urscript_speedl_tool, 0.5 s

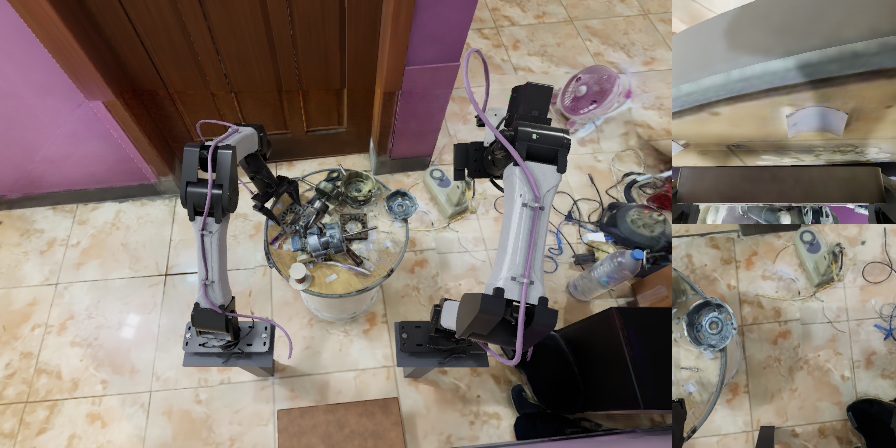R 276 648 458, 3 87 49, 100 -3 -1, 90. L -155 936 512, 46 78 -43, 69 0 73, 73. Camera 968, -2 89 45, 100 2 0

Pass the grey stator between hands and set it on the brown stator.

speedl(in_tool([-0.008, -0.079, 0.023, -0.02, -0.08, 0.06]), a=5) # right
rq_move(46) # right
speedl(in_tool([0.012, 0.001, -0.039, 0.00, 0.01, -0.02]), a=5) # left
rq_move(166) # left
